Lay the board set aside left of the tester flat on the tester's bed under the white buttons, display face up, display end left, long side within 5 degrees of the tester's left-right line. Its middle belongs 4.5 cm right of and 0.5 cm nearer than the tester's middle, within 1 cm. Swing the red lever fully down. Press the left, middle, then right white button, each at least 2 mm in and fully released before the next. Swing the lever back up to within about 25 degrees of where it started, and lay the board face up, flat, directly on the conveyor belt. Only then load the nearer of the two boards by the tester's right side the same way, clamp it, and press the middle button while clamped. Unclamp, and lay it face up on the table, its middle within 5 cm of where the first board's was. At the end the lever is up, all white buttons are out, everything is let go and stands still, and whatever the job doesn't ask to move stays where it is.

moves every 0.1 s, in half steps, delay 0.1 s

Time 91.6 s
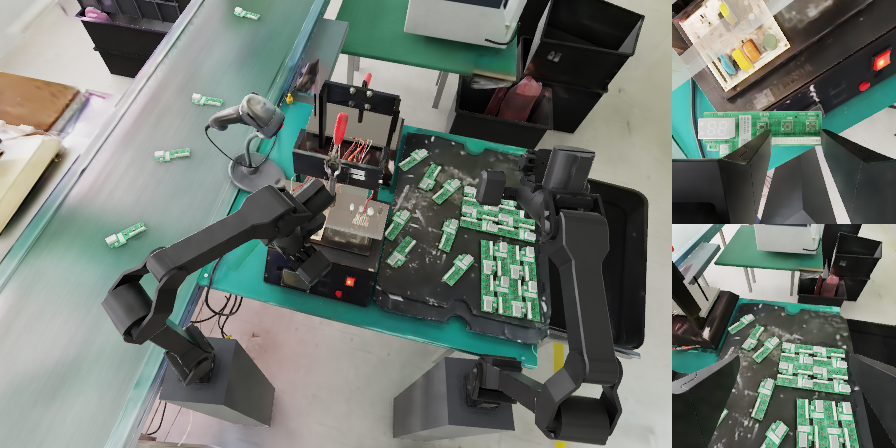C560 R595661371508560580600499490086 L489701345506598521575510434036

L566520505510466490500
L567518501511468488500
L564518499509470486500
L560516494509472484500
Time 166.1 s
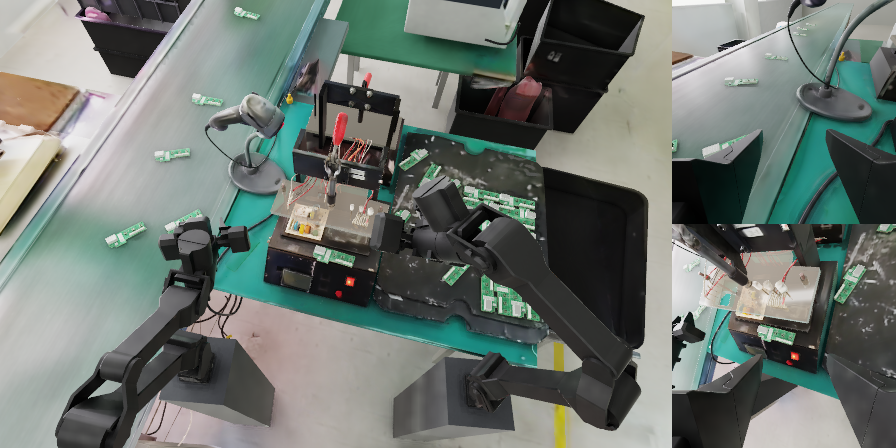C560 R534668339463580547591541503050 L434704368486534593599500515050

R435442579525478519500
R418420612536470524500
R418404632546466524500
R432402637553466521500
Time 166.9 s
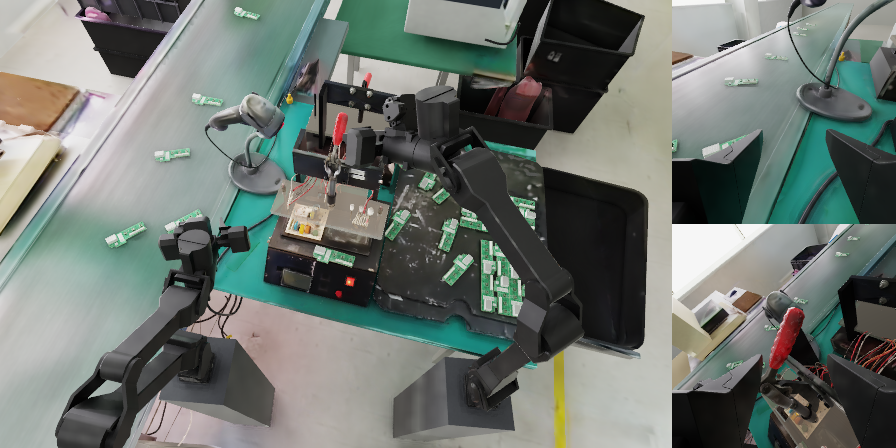C560 R512640380430540559571543555050 L434704368486534593599500515050

R497494504
hold
hold
hold
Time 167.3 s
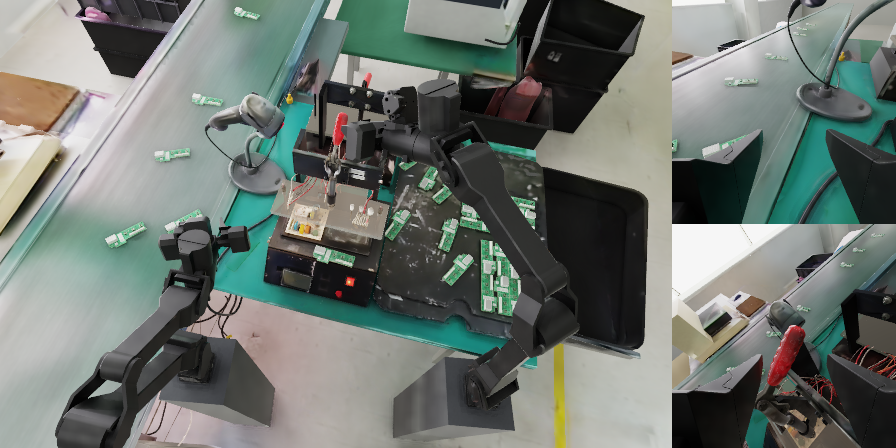C560 R511638382429537559570541558050 L434704368486534593599500515050

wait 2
L506500501500502500500
L526498503500510500500
L555502503500518500500
L583504502500528498500
L605504497498534498500
L623504488498540500500
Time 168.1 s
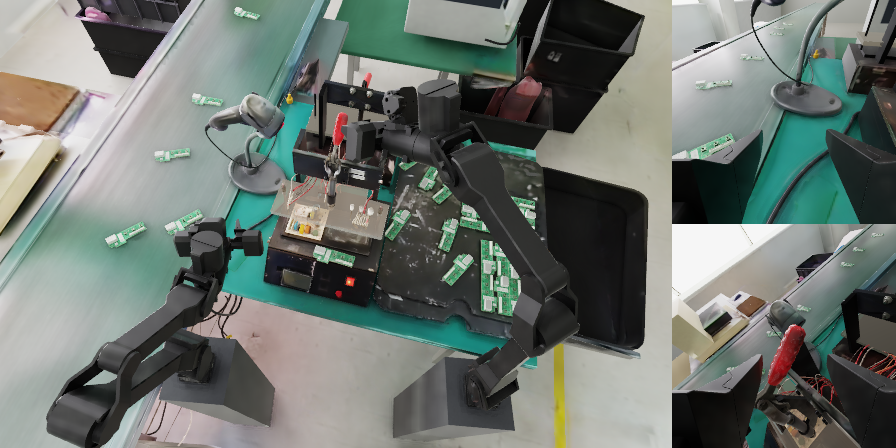C560 R511639382429537559570541558050 L449705368503535594600499497050

L636506474498542500500
L641508459498546500500
L642510445498548500500
L636510434498546500500
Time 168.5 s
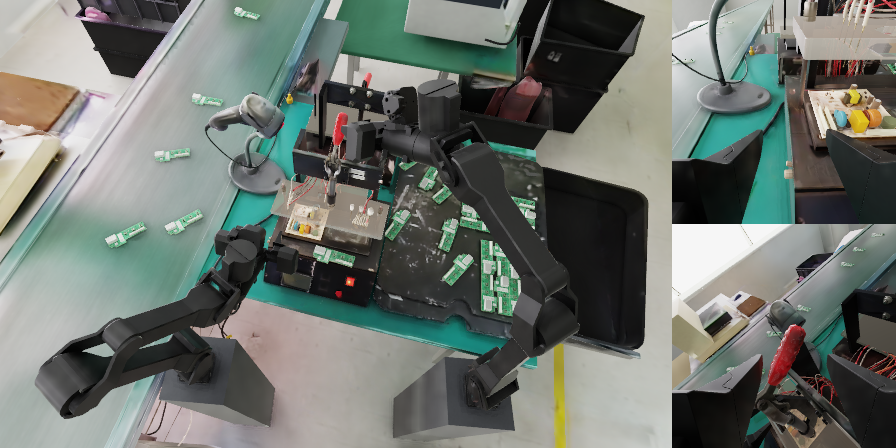C560 R511639382429537559570541558050 L476707360533536587594499465050

L628510422498546500500
L612510419498542500500
L594510419498536500500
L574508427498530500500
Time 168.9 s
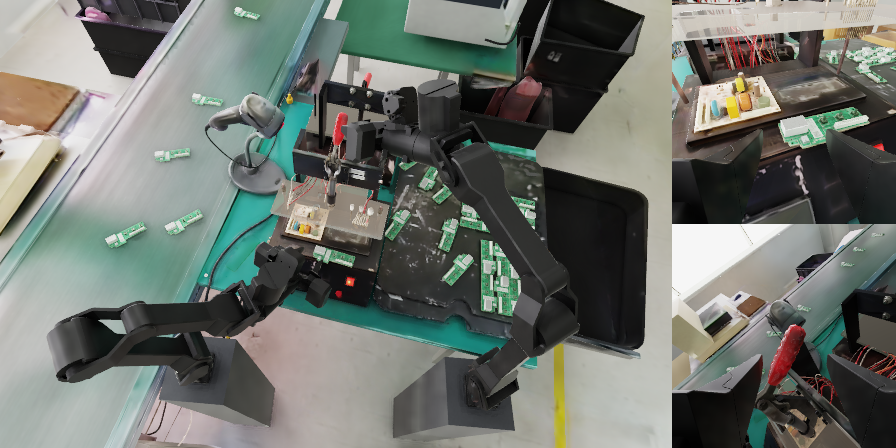C560 R511639382429537559570541558050 L499709344557538573579499439050

L552508443500522500500
L529504465500514500500
L513500486
hold
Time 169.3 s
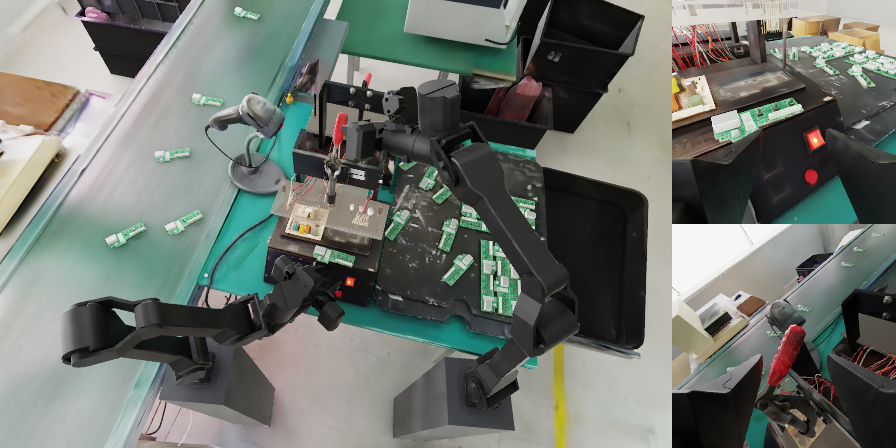C560 R511639382429537559570541558051 L506710336564538566572499431050

hold
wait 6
L505500505
L518502522502494500500
L530502543504490501500
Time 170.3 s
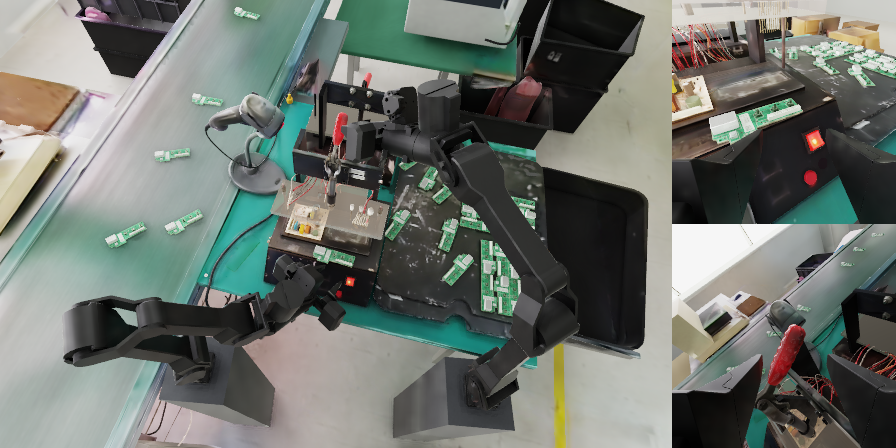C560 R511639382429537559570541558051 L508710338564538567573499432050

L536506554506488501500
L534510554506490501500
L523510537504492501500
L509506518
